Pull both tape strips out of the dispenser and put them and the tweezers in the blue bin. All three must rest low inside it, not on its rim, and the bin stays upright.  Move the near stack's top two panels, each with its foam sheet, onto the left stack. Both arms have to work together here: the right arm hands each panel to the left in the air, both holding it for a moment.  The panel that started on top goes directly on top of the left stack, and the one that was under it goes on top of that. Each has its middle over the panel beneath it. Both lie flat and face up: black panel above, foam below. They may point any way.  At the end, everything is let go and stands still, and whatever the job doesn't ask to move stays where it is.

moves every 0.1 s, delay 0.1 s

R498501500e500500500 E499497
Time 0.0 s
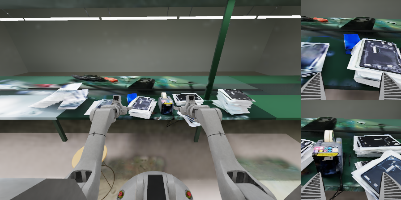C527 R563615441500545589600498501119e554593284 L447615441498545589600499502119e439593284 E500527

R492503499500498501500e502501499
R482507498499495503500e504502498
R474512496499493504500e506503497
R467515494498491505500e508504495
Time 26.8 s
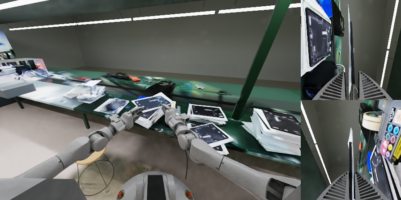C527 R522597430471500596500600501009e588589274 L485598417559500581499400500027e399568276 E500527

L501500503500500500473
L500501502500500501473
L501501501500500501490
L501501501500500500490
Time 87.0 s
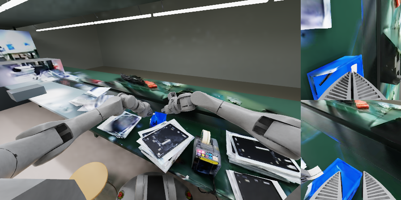C527 R529615438482563576597500523045e591565307 L502621435542568561538426556001e415553315 E500527

R520493498504500500505 L516502503498500501500
R516492499504500500506 L514503503e512491510
R515493499503500501500 L514503503499500501500e512491510
R514494499503500501506 L511500505499499501500
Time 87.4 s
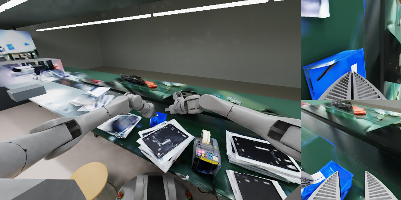C527 R535612438481559579597500523052e598566302 L508624436541570559539429558001e421551319 E500527

R512495499 L510500503
R509497499502501500500 L508502501
R505497500 L504502501
R505498500 L503502501499500501500e504493505
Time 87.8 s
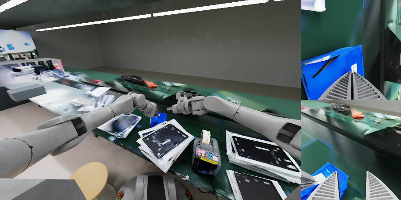C527 R539610437481556581597500523056e602565299 L512624436540571558539429559001e424550321 E500527

R506496500501500501500 L503501502e505491506
R506497500502500501500 L504498504
R507498499 L505499503
R506497499 L505502501499500501500
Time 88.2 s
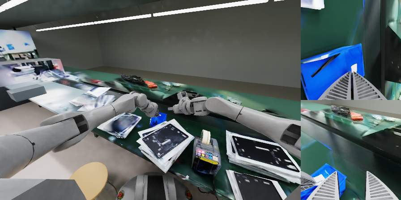C527 R542609437481554582597500522056e603565297 L514625437539571558540430559001e426548322 E500527

R503497500 L503501501
hold
hold
hold
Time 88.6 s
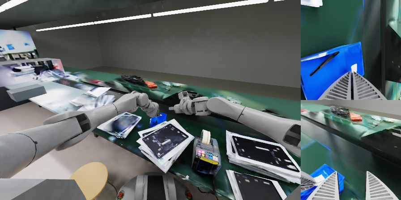C527 R542608437481554582597500522056e604565297 L515625437539572557541431560001e428547323 E500527

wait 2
L500504500
L500508500
L501515500499500500500
L502522500498500501500
L502522499
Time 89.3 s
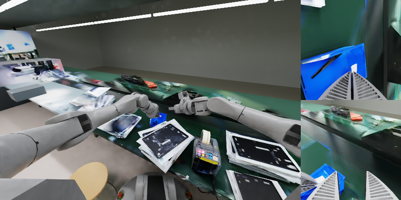C527 R542608437481554582597500522056e604565297 L514629438538573557541432561001e429548323 E500527

L503518499498501500500
L502517499
L503515500499501501500
L503513500
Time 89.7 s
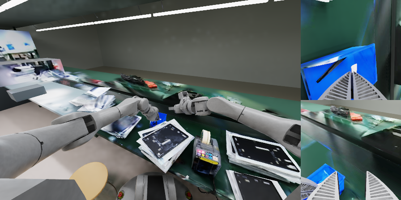C527 R542608437481554582597500522056e604565297 L514637437537575555542434562001e433548324 E500527

L503511500499500500500
L502512500
L503512500
L502512499
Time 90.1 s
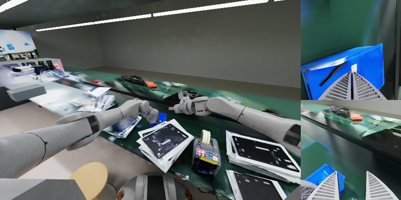C527 R542608437481554582597500522056e604565297 L515641438537575554542434563001e436549324 E500527

L502512499
L502509498500501501520
L502504498500501501520
L501501499500501500515
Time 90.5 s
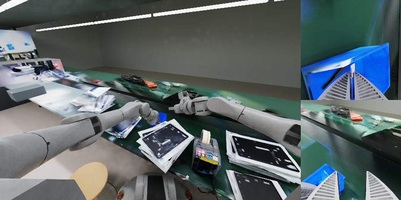C527 R542608437481554582597500522056e604565297 L515644438537576554542435563017e438549325 E500527

hold
hold
hold
hold
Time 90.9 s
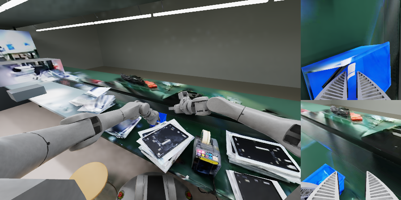C527 R542608437481554582597500522056e604565297 L515644437537576554542435563018e438549324 E500527

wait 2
L499484499502500499500
L498467498504500498500
L494454494506499496508
L491449490507499495508
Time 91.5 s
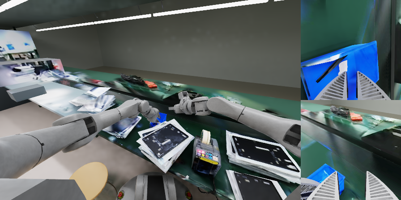C527 R542608437481554582597500522056e604565297 L516634437539572557541431560020e431550323 E500527

L484452481508499495538
L479455474509499494535
L484478480505500497520
L491499491
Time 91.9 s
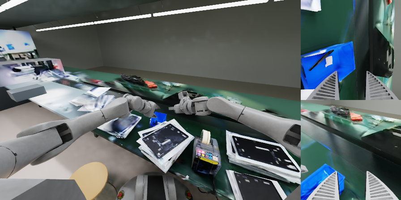C527 R542608437481554582597500522057e604565297 L510614430545561565534421551058e414552315 E500527

L498503498
L501502498
L501502498
L501502498
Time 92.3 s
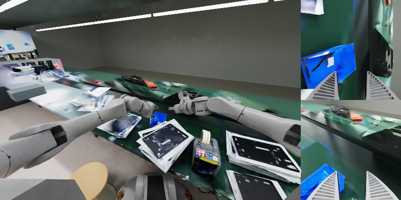C527 R542608437481554582597500522057e604565297 L509614430544561565535421551058e412552313 E500527

hold
hold
hold
hold
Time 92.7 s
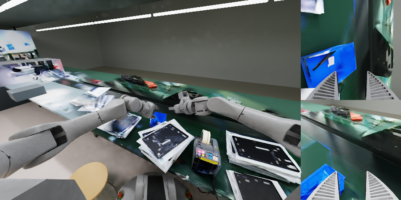C527 R542608437481554582597500522057e604565297 L510615429544562565535421551059e412552313 E500527

hold
hold
hold
hold
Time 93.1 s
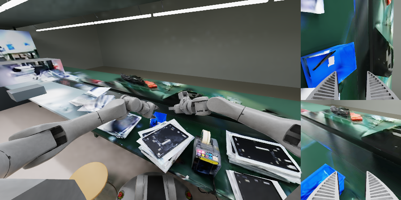C527 R542608437481554582597500522057e604565297 L510615429544562565535421551059e412552313 E500527

hold
hold
hold
hold
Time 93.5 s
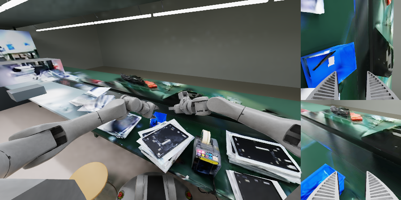C527 R542608437481554582597500522057e604565297 L510615429544562565535421551059e412552313 E500527

done
